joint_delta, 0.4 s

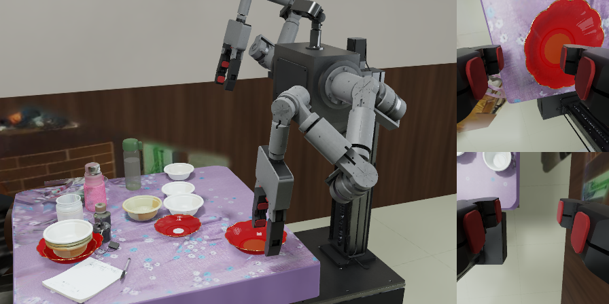R joints 125 62 74 101 -32 92 -9, 172 -510 364, 27 -2 -96, -1 -100 2, 106. L joints -124 -54 113 -120 -69 119 -48, 358 394 88, -1 -24 -97, -13 -96 24, 106. Camera 945 1678 881, -32 -88 -34, -94 34 0

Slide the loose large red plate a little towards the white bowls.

L528498505500525483515500
